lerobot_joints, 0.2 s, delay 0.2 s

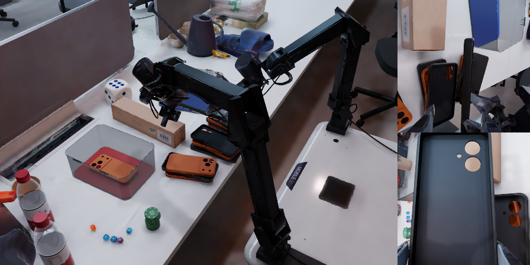R joints 44 92 60 -5 1 57, 335 20 144, 56 56 -61, -1 -74 -68, 81. L joints -12 107 105 -64 37 -25, 402 110 209, 16 -66 -73, 4 -74 67, 45. Camera -120 866 853, 40 -66 -63, -85 -52 0
{"right_j1.pos": 43.8, "right_j2.pos": 91.7, "right_j3.pos": 59.9, "right_j4.pos": -5.1, "right_j5.pos": 1.0, "right_j6.pos": 57.3, "right_grip.pos": 91, "left_j1.pos": -12.2, "left_j2.pos": 107.4, "left_j3.pos": 105.3, "left_j4.pos": -63.8, "left_j5.pos": 36.7, "left_j6.pos": -25.3, "left_grip.pos": 51}

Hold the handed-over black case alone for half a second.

{"right_j1.pos": 43.5, "right_j2.pos": 91.8, "right_j3.pos": 60.0, "right_j4.pos": -4.0, "right_j5.pos": -0.6, "right_j6.pos": 57.6, "right_grip.pos": 76, "left_j1.pos": -13.1, "left_j2.pos": 107.1, "left_j3.pos": 104.4, "left_j4.pos": -62.5, "left_j5.pos": 38.7, "left_j6.pos": -26.4, "left_grip.pos": 51}
